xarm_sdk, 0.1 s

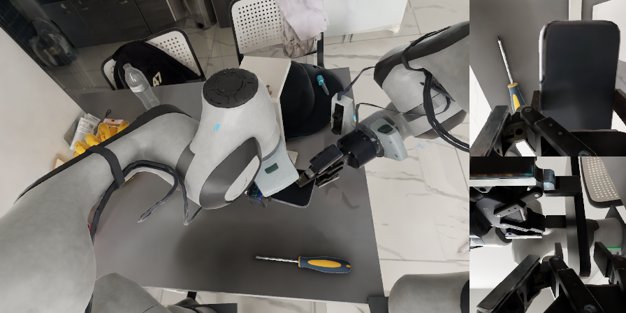R 274 -37 268, -45 89 -9, 11 -4 -99, 40. L 288 26 268, 11 -4 -99, 93 -36 12, 78. Camera -12 -15 868, 52 17 -83, -2 -98 -21
right.set_servo_cartesian([274.1, -37.4, 267.6, -95.0, -4.6, 27.4])
right.set_gripper_position(390)
left.set_servo_cartesian([287.7, 26.1, 267.6, 173.2, 0.0, 68.8])
left.set_gripper_position(753)

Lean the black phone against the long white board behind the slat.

right.set_servo_cartesian([275.3, -37.9, 267.6, -94.8, -4.5, 27.4])
right.set_gripper_position(0)
left.set_servo_cartesian([287.7, 26.1, 267.7, 173.1, -0.1, 68.8])
left.set_gripper_position(359)
